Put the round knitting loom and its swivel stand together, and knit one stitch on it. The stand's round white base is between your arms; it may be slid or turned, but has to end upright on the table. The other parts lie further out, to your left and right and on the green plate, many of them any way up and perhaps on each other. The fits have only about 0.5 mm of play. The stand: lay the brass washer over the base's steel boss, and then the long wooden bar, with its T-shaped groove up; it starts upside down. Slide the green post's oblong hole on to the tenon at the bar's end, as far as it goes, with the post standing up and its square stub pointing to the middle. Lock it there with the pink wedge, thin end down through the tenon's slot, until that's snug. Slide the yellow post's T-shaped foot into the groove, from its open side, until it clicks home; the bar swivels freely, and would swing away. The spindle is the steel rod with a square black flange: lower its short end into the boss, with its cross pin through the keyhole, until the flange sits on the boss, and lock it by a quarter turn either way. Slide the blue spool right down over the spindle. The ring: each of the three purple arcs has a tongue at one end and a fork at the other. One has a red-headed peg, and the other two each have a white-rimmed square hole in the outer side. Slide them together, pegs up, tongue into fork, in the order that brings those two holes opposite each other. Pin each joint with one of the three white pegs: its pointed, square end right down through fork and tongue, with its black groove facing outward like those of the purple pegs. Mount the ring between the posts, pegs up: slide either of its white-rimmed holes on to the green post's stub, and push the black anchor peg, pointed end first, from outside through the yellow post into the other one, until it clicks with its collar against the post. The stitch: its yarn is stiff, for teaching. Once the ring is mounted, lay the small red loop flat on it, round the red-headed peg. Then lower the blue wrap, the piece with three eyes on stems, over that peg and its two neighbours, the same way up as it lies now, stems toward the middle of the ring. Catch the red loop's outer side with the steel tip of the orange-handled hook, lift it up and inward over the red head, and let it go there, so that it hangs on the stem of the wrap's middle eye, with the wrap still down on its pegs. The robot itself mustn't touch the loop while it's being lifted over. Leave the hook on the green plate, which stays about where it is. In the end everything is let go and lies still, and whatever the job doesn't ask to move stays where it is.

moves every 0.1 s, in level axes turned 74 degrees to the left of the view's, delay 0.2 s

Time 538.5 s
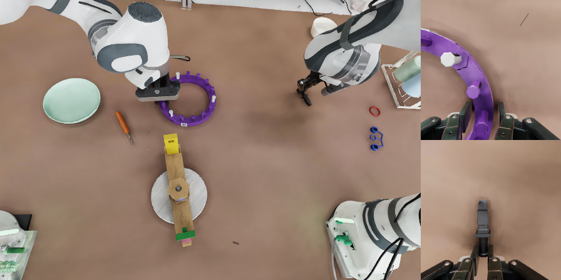C514 R533586495508599507433500574016e451435472 L474587620500600500459500591040e400452683

hold
L499500500500501500460
L499500500500501500460
L499500500500501501461
L499500500500501501475
